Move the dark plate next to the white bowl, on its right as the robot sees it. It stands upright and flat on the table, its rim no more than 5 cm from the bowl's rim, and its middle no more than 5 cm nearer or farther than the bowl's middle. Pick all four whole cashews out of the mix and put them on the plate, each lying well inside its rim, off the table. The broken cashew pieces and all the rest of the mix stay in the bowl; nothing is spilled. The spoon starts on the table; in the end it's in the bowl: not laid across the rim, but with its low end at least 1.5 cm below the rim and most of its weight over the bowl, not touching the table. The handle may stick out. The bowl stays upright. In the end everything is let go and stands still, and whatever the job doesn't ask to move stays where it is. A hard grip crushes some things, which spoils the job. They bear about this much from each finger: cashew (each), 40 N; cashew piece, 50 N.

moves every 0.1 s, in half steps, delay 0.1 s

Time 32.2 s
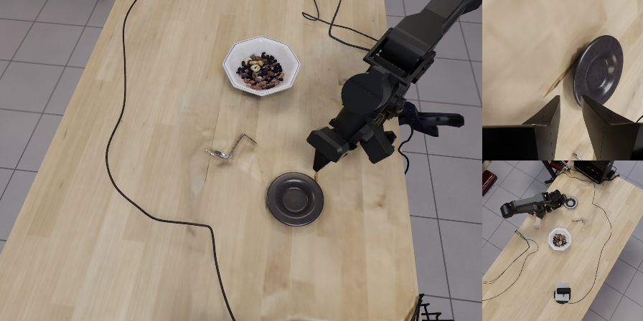C563 R537642317460582458445442440021

R482514469
R484516479
R487516485
R486514487
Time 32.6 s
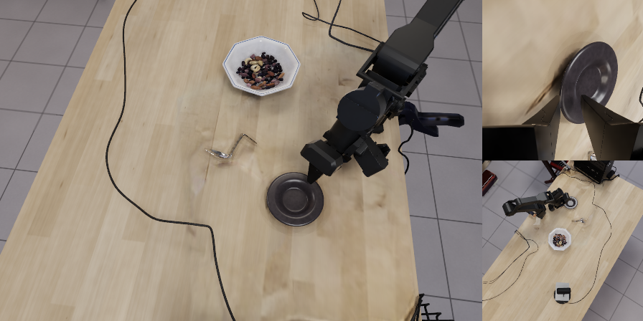C563 R534645312459581457445441441021

R488510488
R490508488
R495504493500500500492
R498502499500500500492
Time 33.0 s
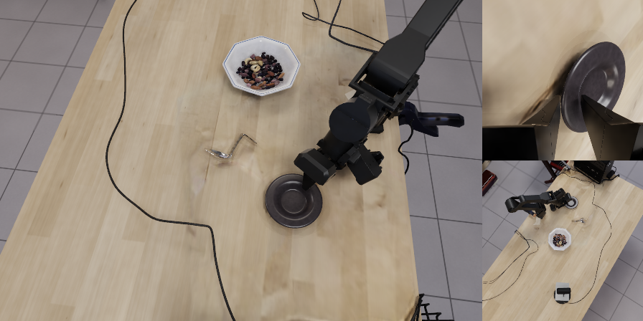C563 R532648310460582459444443440019

R496486498500500500489
R495474496500500500493
R493466492500500500490
R490466488500500500491
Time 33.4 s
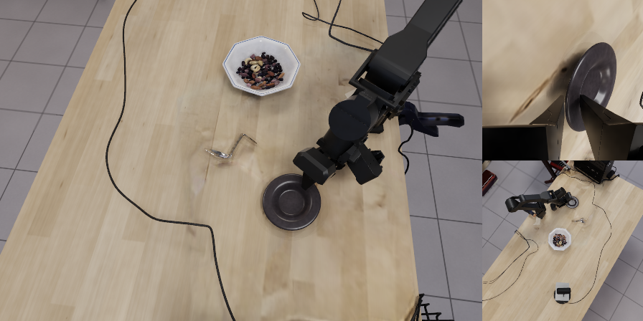C563 R531645310460582459444443440013

R484460483500500500492
R482458482500500500493
R476456475500500500494
R470454470500500500494
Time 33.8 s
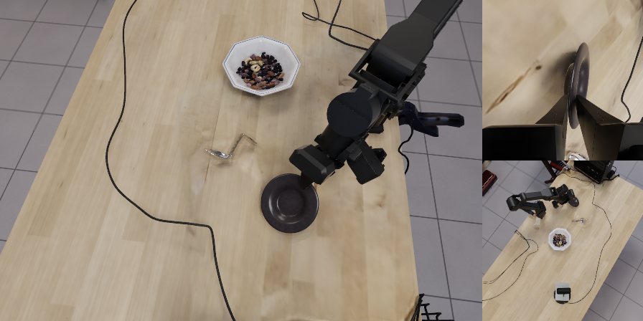C563 R528636306460582459444442440006

R480448481500500500495
R494442495
R500450500
R500458500
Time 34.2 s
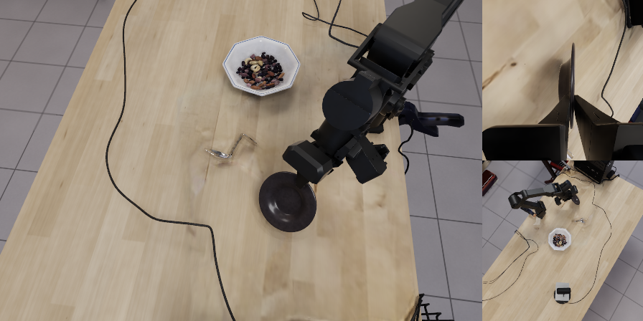C563 R525627303460582459444443440003

R500478500
R500492500
hold
hold
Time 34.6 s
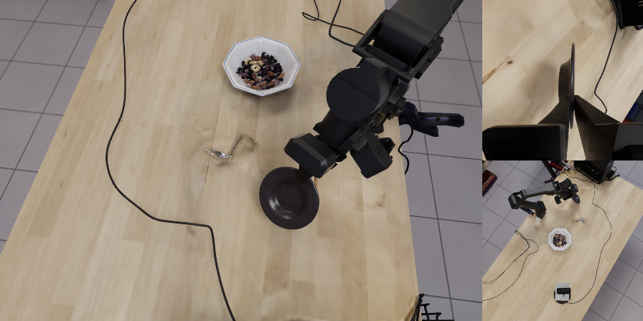C563 R525623303460582459444443440003

hold
R496466507500502500508
R495434515
R481432562501522498500
R470450603502538496500
R465476627504552497500
